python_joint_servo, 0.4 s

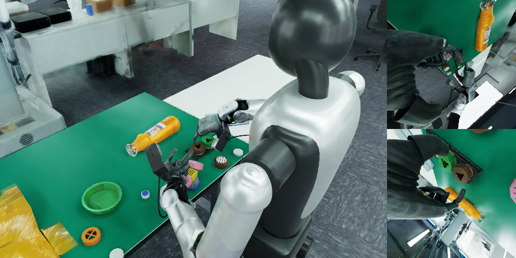R joints -43 -27 56 -79 51 27 -8, 432 -147 89, 15 1 -99, 73 67 12, 79, tips 37 87 126, 40 164 138, 23 110 67, 1 114 69, -21 114 67. L joints -11 8 -29 -86 48 -11 14, 383 68 215, 4 -90 43, -65 30 69, 96, tips 58 -62 138, 79 -167 139, 47 -101 73, 25 -111 71, 5 -114 70. Camera -179 653 886, 53 -62 -58, -76 -65 0
right.servo_j([-0.746, -0.465, 0.973, -1.374, 0.888, 0.463, -0.137])
right.gripper.move(0.079)
right.move_thumb(0.037, 0.087, 0.126)
right.move_index(0.040, 0.164, 0.138)
right.move_middle(0.023, 0.110, 0.067)
right.move_ring(0.001, 0.114, 0.069)
right.move_little(-0.021, 0.114, 0.067)
left.servo_j([-0.197, 0.147, -0.511, -1.507, 0.842, -0.197, 0.246])
left.gripper.move(0.096)
left.move_thumb(0.058, -0.062, 0.138)
left.move_index(0.079, -0.167, 0.139)
left.move_middle(0.047, -0.101, 0.073)
left.move_ring(0.025, -0.111, 0.071)
left.move_little(0.005, -0.114, 0.070)

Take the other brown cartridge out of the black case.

right.servo_j([-0.668, -0.184, 0.611, -1.222, 0.959, 0.600, 0.255])
right.gripper.move(0.084)
right.move_thumb(0.037, 0.088, 0.125)
right.move_index(0.040, 0.163, 0.138)
